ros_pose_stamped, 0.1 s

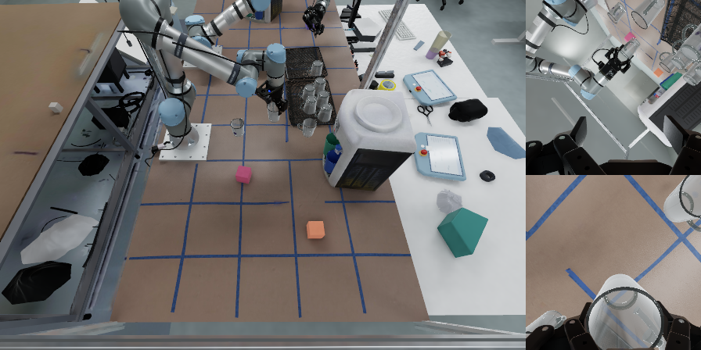R 475 -284 151, 0 0 -100, -72 69 0, 73. L 689 201 284, -35 -94 -4, 68 -22 -70, 87. Camera 432 -1123 1004, -2 48 -88, 100 0 -2
right_pose: {position: {x: 0.4748, y: -0.2842, z: 0.1513}, orientation: {x: 0.394, y: -0.919, z: -0.001, w: 0.001}}
right_gripper: {position: 0.0729}
left_pose: {position: {x: 0.6894, y: 0.2013, z: 0.2845}, orientation: {x: 0.393, y: 0.604, z: -0.676, w: 0.154}}
left_gripper: {position: 0.0871}

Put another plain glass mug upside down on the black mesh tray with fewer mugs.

right_pose: {position: {x: 0.4756, y: -0.2842, z: 0.1568}, orientation: {x: 0.394, y: -0.919, z: -0.001, w: 0.000}}
right_gripper: {position: 0.0329}
left_pose: {position: {x: 0.6894, y: 0.2025, z: 0.2872}, orientation: {x: 0.374, y: 0.600, z: -0.691, w: 0.148}}
left_gripper: {position: 0.0876}
